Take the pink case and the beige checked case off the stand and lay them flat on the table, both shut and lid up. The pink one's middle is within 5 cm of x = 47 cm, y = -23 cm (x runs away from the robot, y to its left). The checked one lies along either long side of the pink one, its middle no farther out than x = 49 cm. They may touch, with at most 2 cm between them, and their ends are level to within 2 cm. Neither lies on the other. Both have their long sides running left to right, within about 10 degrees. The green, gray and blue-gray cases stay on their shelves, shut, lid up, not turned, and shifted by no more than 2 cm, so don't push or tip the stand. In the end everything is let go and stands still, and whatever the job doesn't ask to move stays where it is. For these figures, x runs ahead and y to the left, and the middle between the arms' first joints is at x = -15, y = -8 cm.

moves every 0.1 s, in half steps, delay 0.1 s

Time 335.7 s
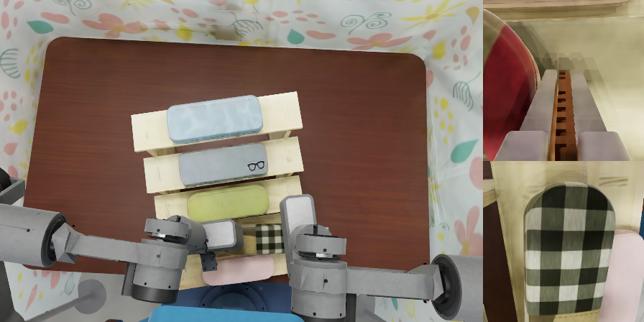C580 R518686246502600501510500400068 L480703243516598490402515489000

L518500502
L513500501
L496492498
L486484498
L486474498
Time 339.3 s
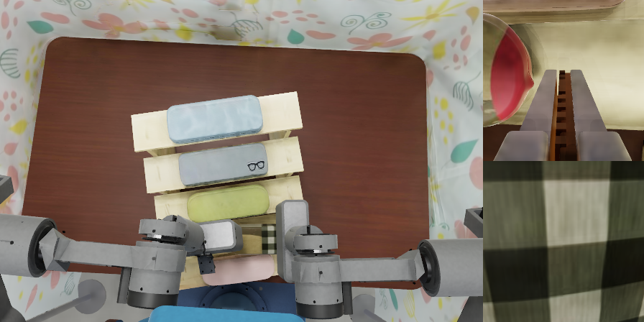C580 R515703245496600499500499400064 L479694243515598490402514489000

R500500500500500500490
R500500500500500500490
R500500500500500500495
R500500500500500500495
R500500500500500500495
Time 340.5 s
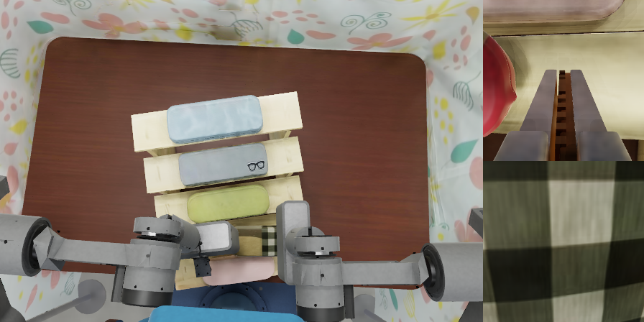C580 R516696245498600497502497400062 L475694238515597483402513489000

R529438504489482488500 L466512462482500503500
R545428508481472484500 L470520460480500507500
R564430526477472482500 L471526459481500508500
R583434542476472480500 L473530461482500510500
R592452558479478483500 L473532465484500509500
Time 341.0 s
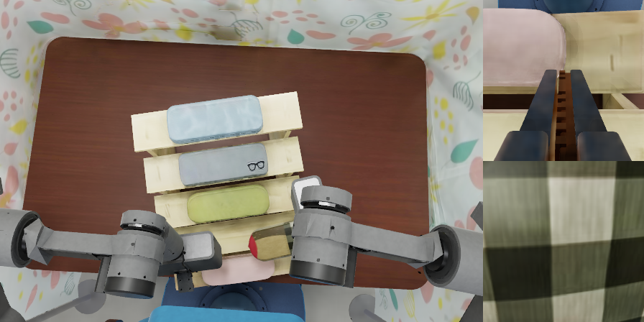C580 R531679250515597482524478405062 L468700228510594468401506487000

R595470570482486488500 L475532468487500506500
R591490581484494494500 L483526483495500506500
R583506588487500499500 L490522492497500507500
R574528592495508503500 L495512496
R565544593502514506500
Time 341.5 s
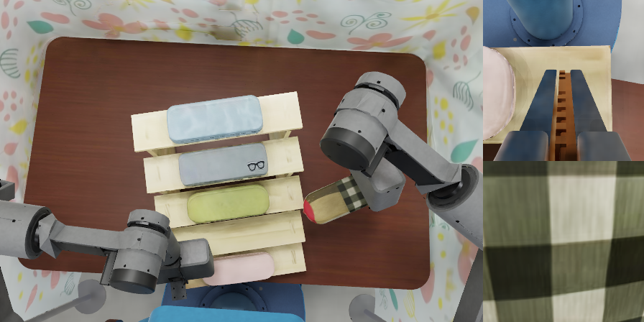C580 R555678273521593471529466410062 L463706224504592462401500487000

R550562592507518507500
R535574592512524506500
R513584591517528507500
R492590586522530507500
R473592580523528508500
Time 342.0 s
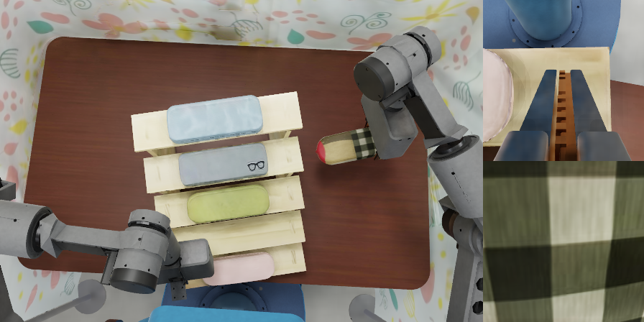C580 R562699299508598482509481402062 L463706224504592462401500487000

R459594575521528510500
R452590560519524509500
R451586549517520507500
R458572534513514505500
R466562521508508504500
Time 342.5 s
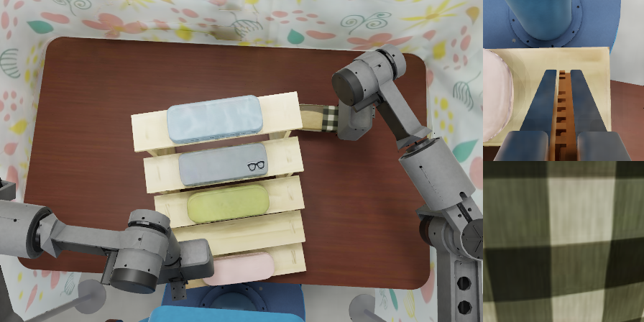C580 R550722315498600499488498401062 L463706224504592462401499487000

R476544512505502504500
R485530506504500502500
R495514503
R500504500
hold
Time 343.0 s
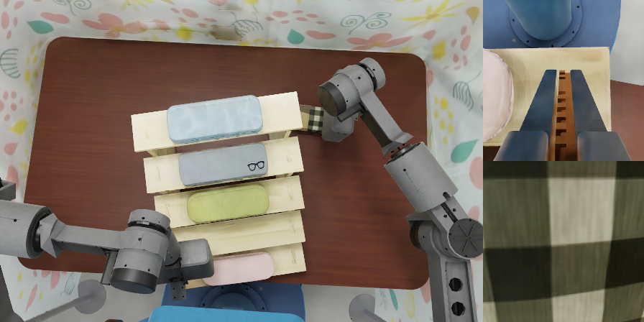C580 R546729316496600501487501401062 L463706224504592462401499487000

hold
R500502500
R500504500
R500506500
R500506500
R500504500
R500504500
R500506500
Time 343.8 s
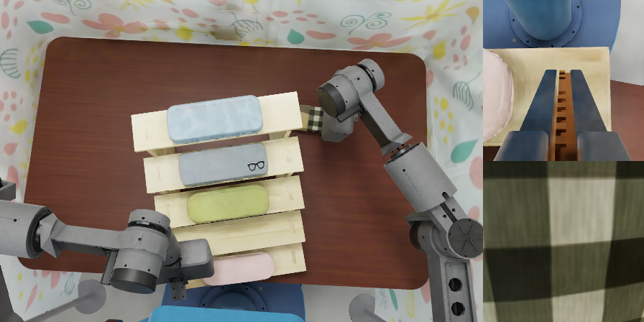C580 R546730317496600502487501401062 L463706224504592462401499487000

R500506500
R500506500
R500504500
hold
R500504500
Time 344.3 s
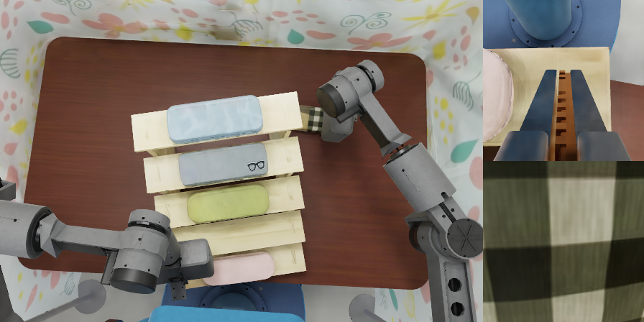C580 R547731317496600502487501401062 L463706224504592462401499487000

R500504500
R500504500
R500506500
R500506500
R500500500
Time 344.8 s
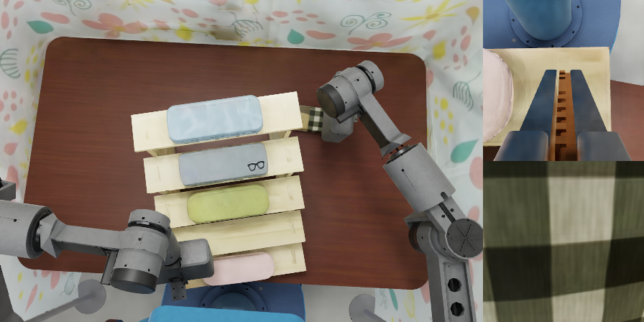C580 R547732317496600502487501401062 L463706224504592462401499487000

hold
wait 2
R500502500500500500514 L501514502502502499500
R500502500500500500506 L503528505502504499500
L508534504503506500500
L508536504504508499500
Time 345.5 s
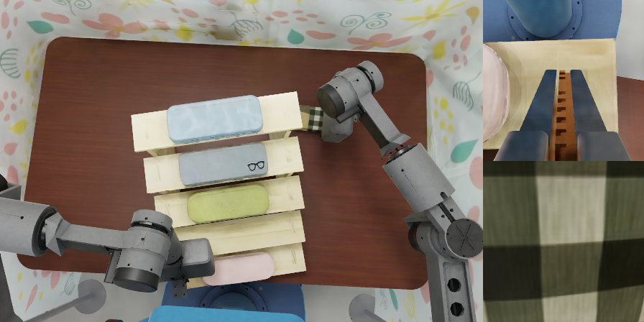C580 R547732317496600502487501401067 L464711224504593463401500490000

R500486500 L512534504506510498500
R500472500 L518530505507510500500
R500458500 L522518504506508501500
R500446500 L524508503503506500500
R501438492499500498500 L521502502
